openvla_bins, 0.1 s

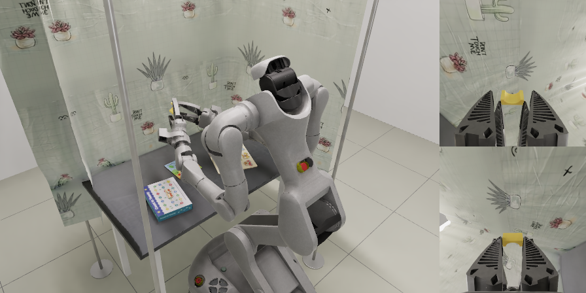R -200 -185 1666, -95 -32 -5, -26 65 71, 57. L -230 -183 1653, -25 -75 61, 25 -66 -71, 104. Base. Camera 1103, 0 -83 -56

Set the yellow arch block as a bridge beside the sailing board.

128 128 128 128 128 128 99 124 126 121 129 128 127 224 128 128 128
